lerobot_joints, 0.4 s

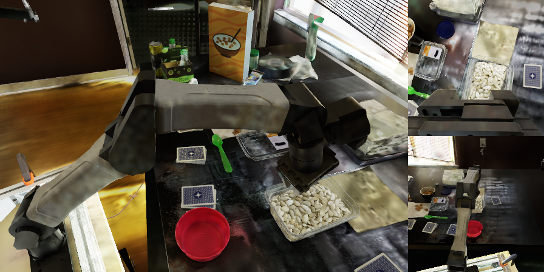R joints -24 143 136 -61 -14 -19, 499 -188 98, 42 8 -90, -1 -100 -9, 23. Camera 157 -400 564, 38 66 -65, 86 -51 -3
{"j1.pos": -23.5, "j2.pos": 142.9, "j3.pos": 135.5, "j4.pos": -60.8, "j5.pos": -14.0, "j6.pos": -19.0, "grip.pos": 31}

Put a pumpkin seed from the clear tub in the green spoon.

{"j1.pos": -23.6, "j2.pos": 145.9, "j3.pos": 135.5, "j4.pos": -57.6, "j5.pos": -14.1, "j6.pos": -19.1, "grip.pos": 31}
